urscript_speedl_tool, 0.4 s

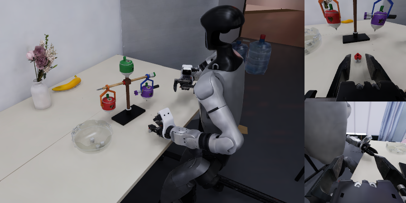R 148 584 1034, -16 1 -99, -99 0 16, 76. L 7 664 901, -61 25 76, 78 2 62, 35. Camera 718, 0 52 85, 100 0 0

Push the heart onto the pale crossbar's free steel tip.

speedl(in_tool([0.000, 0.000, 0.000, 0.00, 0.00, 0.00]), a=5) # right
rq_move(28) # right
speedl(in_tool([-0.003, -0.002, 0.001, -0.01, -0.01, 0.00]), a=5) # left
rq_move(150) # left
